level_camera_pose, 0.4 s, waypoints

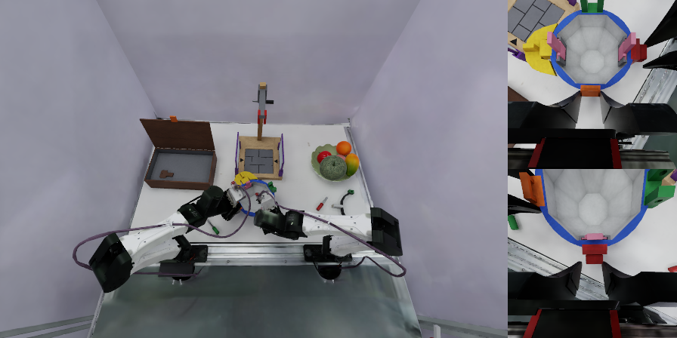R 77 883 252, -28 80 53, 88 -2 48, 46. L -61 876 312, 69 59 42, 52 0 -86, 40. Camera 973, 1 87 50, 100 -2 0
R519721313472580553588498548046 L485719328569559542552500414040

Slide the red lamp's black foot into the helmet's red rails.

R520721313474580554588497548048 L485719327570559540550499414000
